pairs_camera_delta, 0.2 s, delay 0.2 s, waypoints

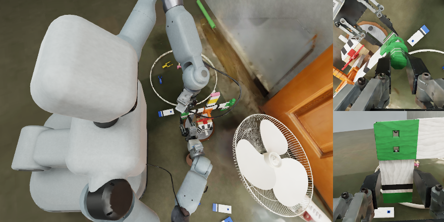R 101 30 1088, -25 -83 49, 97 -23 12, 42. L 91 -14 970, -6 38 92, -84 -51 16, 18. Camera 1290, 0 -38 -93

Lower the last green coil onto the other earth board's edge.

R: position x=+0 y=-1 z=+0 rotation rx=+0.0 ry=+0.0 rz=-0.1 grip=-42 | L: position x=+1 y=+5 z=+12 rotation rx=+0.0 ry=-0.3 rz=-0.1 grip=-18
